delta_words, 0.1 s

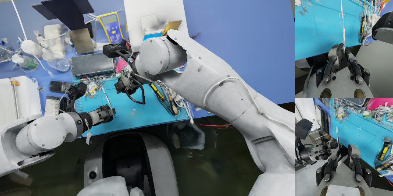R -90 577 55, -54 80 -25, 72 60 35, 24. L -128 610 -22, 50 84 21, 77 -54 33, 5. Camera 711, 0 100 4, 100 0 0

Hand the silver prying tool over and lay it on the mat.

R right 25 down 10 away 5 tipaway 4 ccw 3 tipright 7 open 1 L left 6 down 14 near 14 tipnear 3 cw 1 tipleft 8 close 5
